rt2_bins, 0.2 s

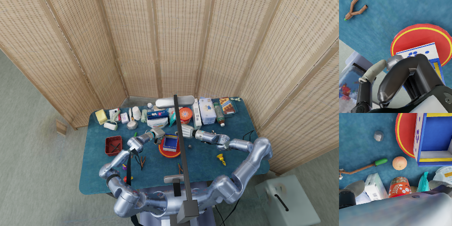R 425 -101 216, 28 -6 -96, 25 97 1, 99, tips -13 69 140, -17 156 143, -32 80 99, -43 85 79, -59 88 69. L 406 82 155, -38 -15 -91, 73 -65 -20, 33, tips 14 92 122, 34 126 144, 27 81 76, 46 85 70, 60 86 57. Camera -117 35 1324, 54 -3 -84, -8 -100 -2

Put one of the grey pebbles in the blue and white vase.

0 134 108 137 127 127 129 1 128 128 128 128 128 128 128 128 128 128 128 128 128 128 128 126 108 143 135 135 126 255 128 128 128 128 128 128 128 128 128 128 128 128 128 128 128
